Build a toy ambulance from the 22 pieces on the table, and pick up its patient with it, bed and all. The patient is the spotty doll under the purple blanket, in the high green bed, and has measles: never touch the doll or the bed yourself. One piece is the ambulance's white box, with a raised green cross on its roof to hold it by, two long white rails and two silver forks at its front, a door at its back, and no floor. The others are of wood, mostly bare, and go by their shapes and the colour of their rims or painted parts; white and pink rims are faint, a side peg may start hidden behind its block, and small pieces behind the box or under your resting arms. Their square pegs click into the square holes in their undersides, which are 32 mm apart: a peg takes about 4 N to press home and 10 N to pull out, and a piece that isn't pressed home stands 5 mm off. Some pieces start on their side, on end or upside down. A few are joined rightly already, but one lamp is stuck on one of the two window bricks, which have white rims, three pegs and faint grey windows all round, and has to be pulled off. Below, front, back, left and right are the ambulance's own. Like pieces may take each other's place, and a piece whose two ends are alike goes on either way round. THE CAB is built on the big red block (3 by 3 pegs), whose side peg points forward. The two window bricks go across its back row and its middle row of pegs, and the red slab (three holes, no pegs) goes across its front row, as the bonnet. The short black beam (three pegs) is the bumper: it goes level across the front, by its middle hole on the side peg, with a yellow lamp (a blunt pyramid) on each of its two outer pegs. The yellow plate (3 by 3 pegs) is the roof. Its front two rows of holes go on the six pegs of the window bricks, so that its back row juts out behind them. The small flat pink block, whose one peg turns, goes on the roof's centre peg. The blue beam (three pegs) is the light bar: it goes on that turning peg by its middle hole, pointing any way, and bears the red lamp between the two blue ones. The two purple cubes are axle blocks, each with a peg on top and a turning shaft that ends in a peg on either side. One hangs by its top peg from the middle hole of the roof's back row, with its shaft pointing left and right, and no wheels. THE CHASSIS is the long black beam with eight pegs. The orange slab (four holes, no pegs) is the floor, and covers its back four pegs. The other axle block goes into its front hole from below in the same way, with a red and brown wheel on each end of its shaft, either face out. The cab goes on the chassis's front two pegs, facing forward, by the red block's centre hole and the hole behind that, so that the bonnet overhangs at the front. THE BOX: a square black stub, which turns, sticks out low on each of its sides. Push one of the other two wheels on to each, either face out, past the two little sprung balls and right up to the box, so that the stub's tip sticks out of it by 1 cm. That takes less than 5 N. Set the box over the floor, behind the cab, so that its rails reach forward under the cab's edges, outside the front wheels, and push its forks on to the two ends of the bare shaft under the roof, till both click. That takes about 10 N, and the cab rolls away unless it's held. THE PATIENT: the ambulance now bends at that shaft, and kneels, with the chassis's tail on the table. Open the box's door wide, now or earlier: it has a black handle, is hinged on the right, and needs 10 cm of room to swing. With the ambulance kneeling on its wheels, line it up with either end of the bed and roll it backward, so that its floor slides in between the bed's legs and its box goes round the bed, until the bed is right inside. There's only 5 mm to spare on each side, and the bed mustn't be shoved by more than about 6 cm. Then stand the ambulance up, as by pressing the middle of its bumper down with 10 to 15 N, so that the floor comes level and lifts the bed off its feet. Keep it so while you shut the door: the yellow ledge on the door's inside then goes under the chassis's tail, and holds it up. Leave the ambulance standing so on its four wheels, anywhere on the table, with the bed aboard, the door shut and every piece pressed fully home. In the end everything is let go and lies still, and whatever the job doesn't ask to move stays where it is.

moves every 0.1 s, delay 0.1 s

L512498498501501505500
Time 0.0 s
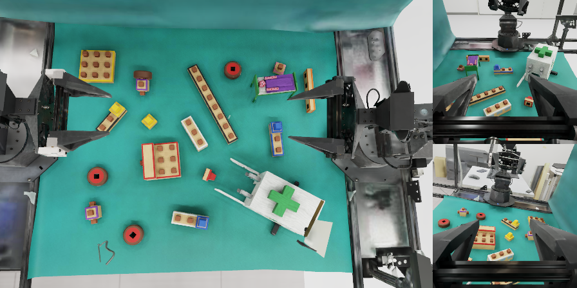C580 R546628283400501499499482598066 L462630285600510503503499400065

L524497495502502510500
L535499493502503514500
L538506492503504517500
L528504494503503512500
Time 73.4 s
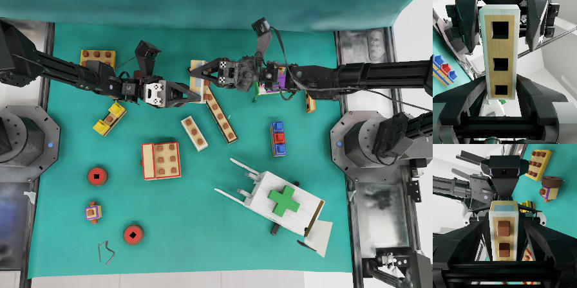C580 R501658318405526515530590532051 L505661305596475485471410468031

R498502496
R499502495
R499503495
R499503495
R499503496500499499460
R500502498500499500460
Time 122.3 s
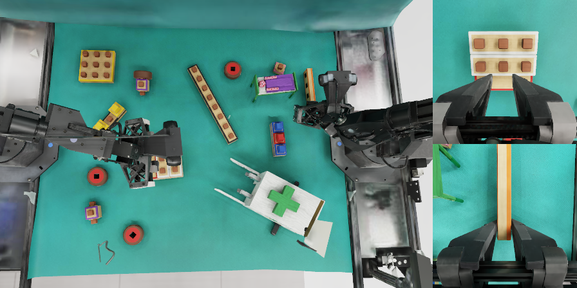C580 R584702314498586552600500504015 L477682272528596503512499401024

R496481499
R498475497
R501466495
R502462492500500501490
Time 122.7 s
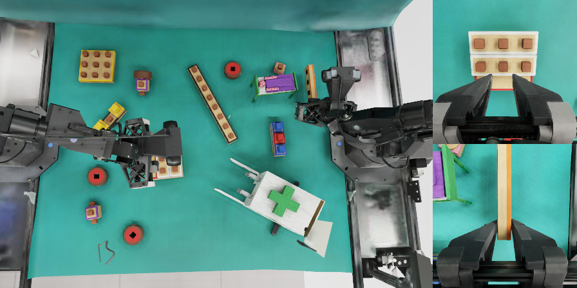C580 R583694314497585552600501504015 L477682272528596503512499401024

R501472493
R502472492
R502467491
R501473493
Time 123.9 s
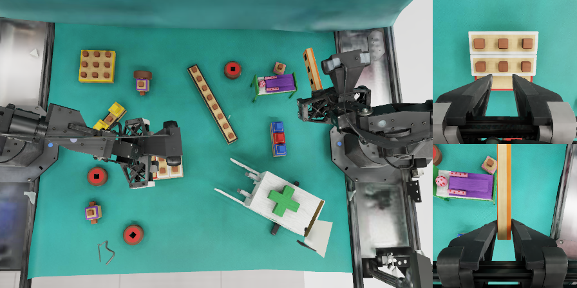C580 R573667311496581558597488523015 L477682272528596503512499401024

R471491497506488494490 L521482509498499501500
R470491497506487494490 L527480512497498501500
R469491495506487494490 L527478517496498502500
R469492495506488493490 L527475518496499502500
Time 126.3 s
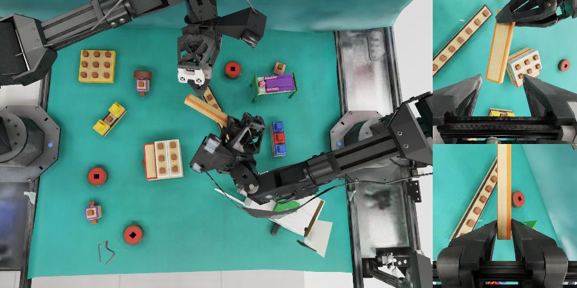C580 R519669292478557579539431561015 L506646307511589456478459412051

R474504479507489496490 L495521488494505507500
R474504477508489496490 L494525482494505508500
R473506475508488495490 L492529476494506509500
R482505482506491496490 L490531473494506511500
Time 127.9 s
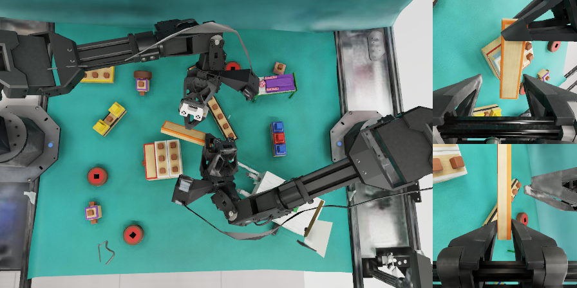C580 R508676283470549582519419555015 L499670292480581445482442421051

R500497499 L498494495
L498491497499501498500
L498491497
L499492497
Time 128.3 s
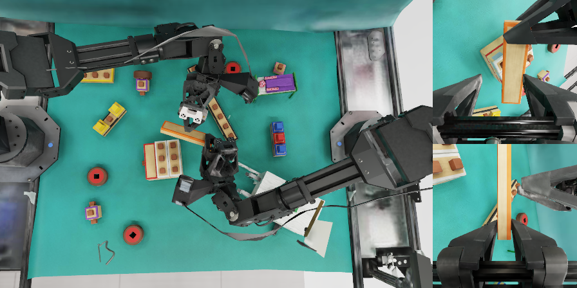C580 R508675283470549582519419556015 L498669292481581445481442421051

L499495498
L499497499
hold
hold
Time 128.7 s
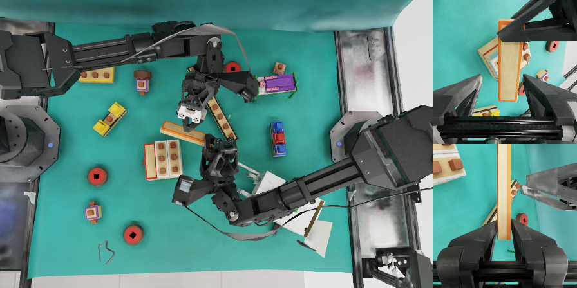C580 R508675283470549582519419556015 L498668291482581445481442421051

hold
L499500496499501499500
L497497491499503498500
L498500491
L498505491
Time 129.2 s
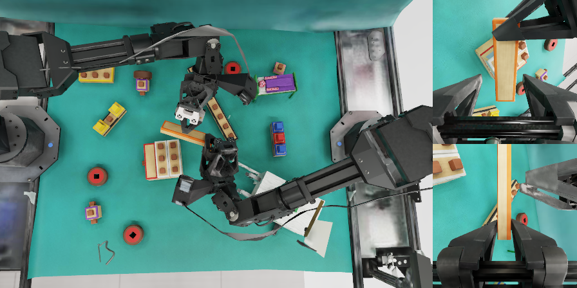C580 R508675283470549582519419556015 L497668289481581444478441422051

L498511492
L497513492
L498512492
L499510493
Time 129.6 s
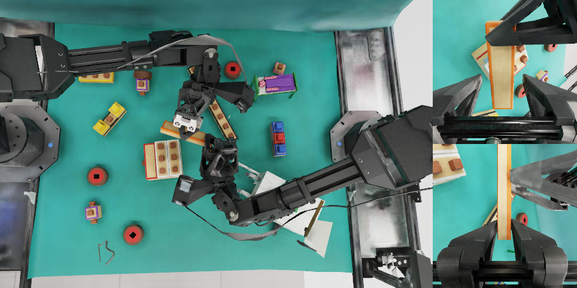C580 R508675283470549582519419556015 L496671286481581444478441422051

L500508494
L499507496
L499504498
L500503499
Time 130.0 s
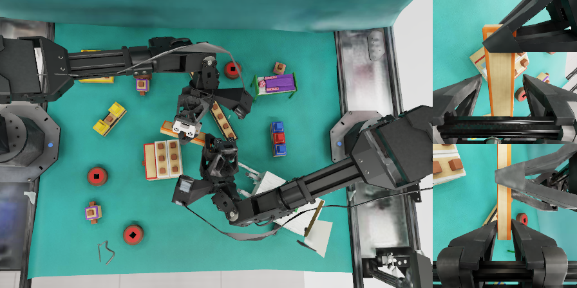C580 R508675283470549582519419556015 L496674285481581444477441422051

hold
hold
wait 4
L500500500500500501460
L500500501500500501460
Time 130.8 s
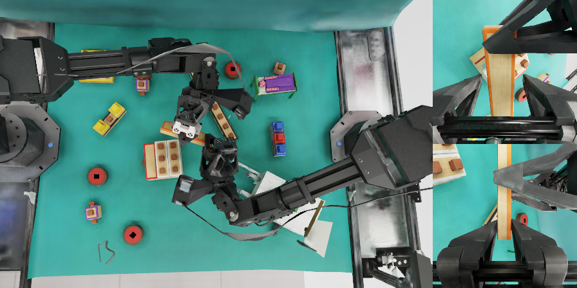C580 R507675283470549582519419556015 L496674284482581444477441422039

L501501501500500500462
L500501500500500500470
L500501501500500500470
L501500500500500500470
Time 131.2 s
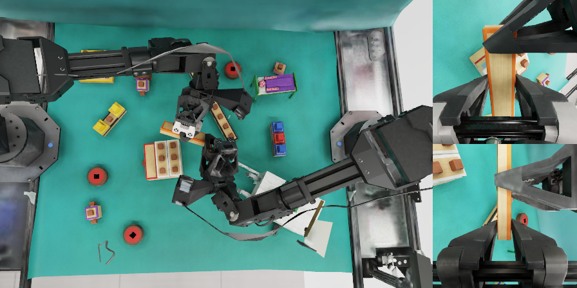C580 R507675283470549582519419556015 L496674284481581444477441422031

R500500499500500500518
R500500500500500500518
R500500500500500500514
hold
hold
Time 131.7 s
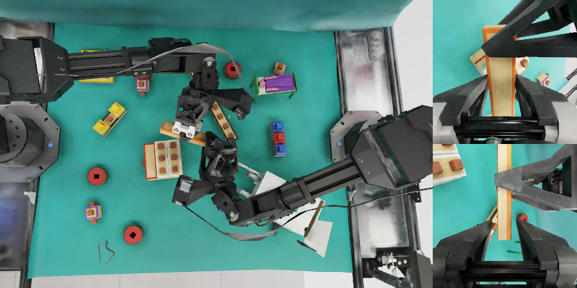C580 R507675283470549582519419556031 L496674284481581444477441422031

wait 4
R499492494499500501500
R498484489498499503500
R501481482499499503500 L504506510503503496490
R503482477 L508511521506506492490
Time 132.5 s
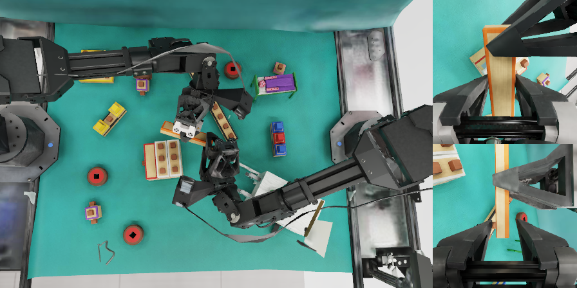C580 R508672280469549581521420557031 L496674285482582445476442422031

R505494485500499499500 L510515530509510488490
R504503494501500497500 L509516535511511487490
R502505501 L508514539512512487490
R501505502 L507514540512513488490
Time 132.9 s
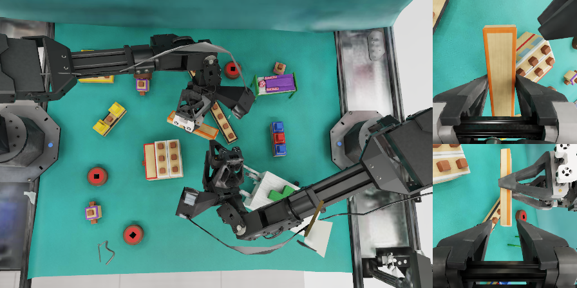C580 R510670277469549581520420556031 L500679294487589457456456422031

R500505501 L506514540512514489490
R499504501 L506513540512515490490
R499504501 L506510540513515490490
R499504501 L506509541513515491490
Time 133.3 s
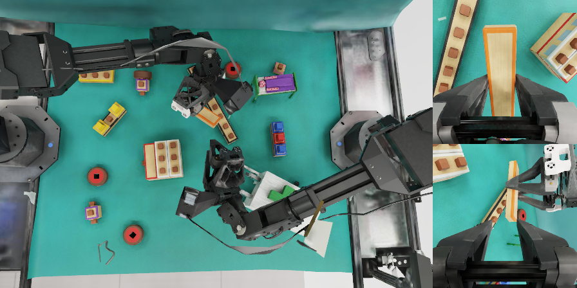C580 R510670277469549581520420556031 L502683306493596472437473427031

R499504501 L506507541513515491490
R499503501 L505507541513516492490
L504506541514516493490
L504506538513515495490
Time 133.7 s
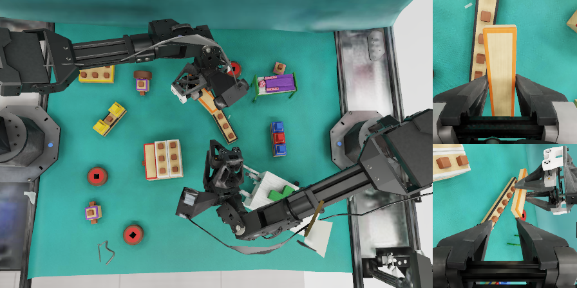C580 R510671277470549582519419556031 L504686318498599487421491440031

L502504527509509497490
L500509520506506498490
L498514515505505499490
L496517513504505500490
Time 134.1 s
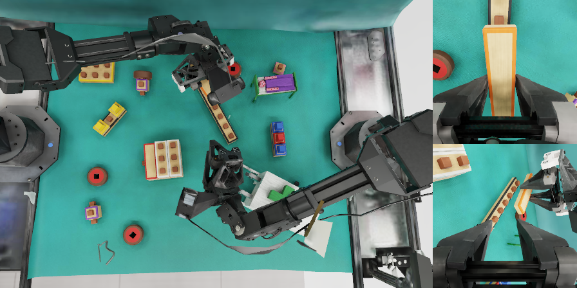C580 R510671277470549582519419556031 L506688325501600496414499448031

L493516512503504501490
L492516510502503502490
L493511508
L494510506
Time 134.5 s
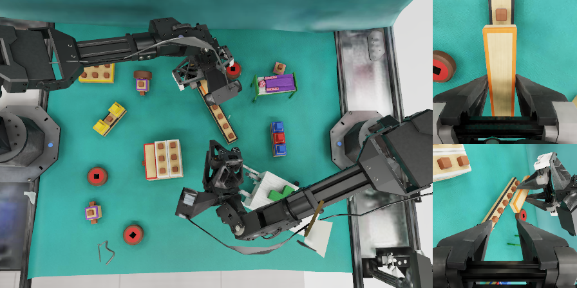C580 R510671277470549582519419556031 L506692327501600498412500452031

L494510504
L494511502
L495506503501500501490
L496500504
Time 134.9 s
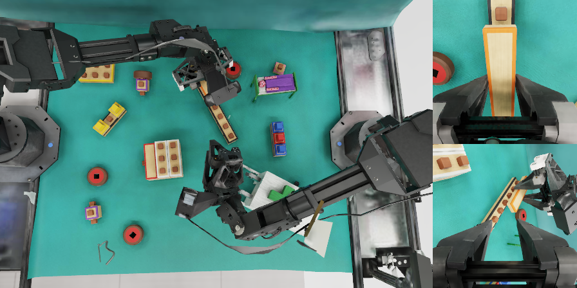C580 R510671277470549582519419556031 L506694327501600498412500452031

L496499503
L496499502
L496500503
L497499502
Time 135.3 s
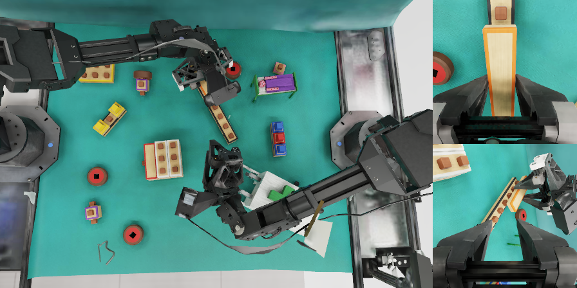C580 R510671277470549582519419556031 L505694327501600499412500452031

L497500502
L497499503
L497499502
L497499502
L498499502
L499498502
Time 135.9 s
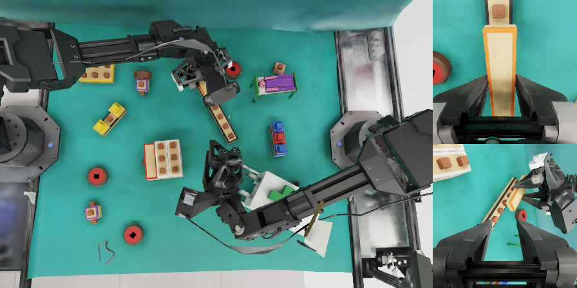C580 R510671277470549582519419556031 L505694328500600499412499453031

L500497501
L500498501
L501497500
L501497501
L501497501
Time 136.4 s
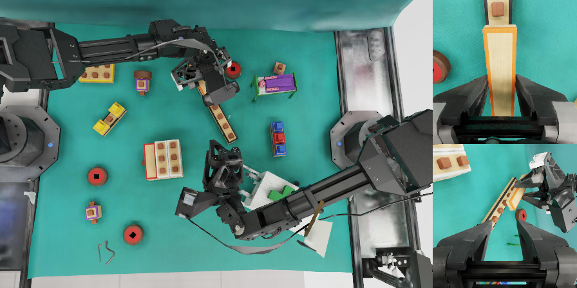C580 R510671277470549582519419556031 L504694328500600499412499452031

hold
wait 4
L502495503501501496490
L504491505501501493490
L502497504500501495490
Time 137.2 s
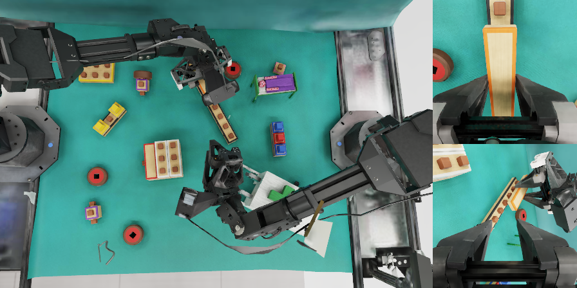C580 R510671277470549582519419556031 L505692329504600500411504454031

L499506502500500499490
L498511499
L498512497499500502490
L498512496
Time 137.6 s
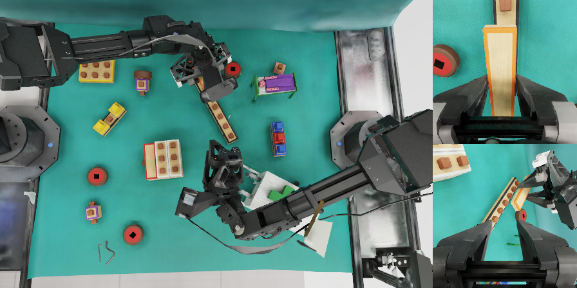C580 R510671277470549582519419556031 L506692330507600500412506454031

L498514497
L498515497
L498517497499500503490
L498518496498500503490
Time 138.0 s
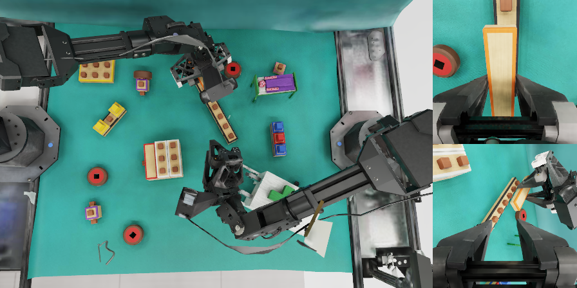C580 R510671277470549582519419556031 L506693330507600500412506454031

L498518496498500503490
L498514497
L498513497
L498513497
